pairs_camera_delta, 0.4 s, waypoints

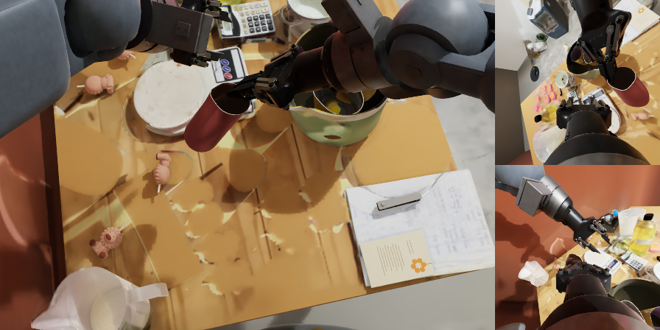R -20 -103 707, -73 9 68, 41 -74 53, 6. L -36 -193 756, 39 -13 91, -23 94 24, 47. Camera 856, -13 -33 -94

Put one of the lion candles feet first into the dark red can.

R: position x=+76 y=-96 z=-1 rotation rx=+4.5 ry=+9.2 rz=-19.3 grip=-6 | L: position x=-79 y=+47 z=-3 rotation rx=+10.0 ry=-12.3 rz=+29.8 grip=+1
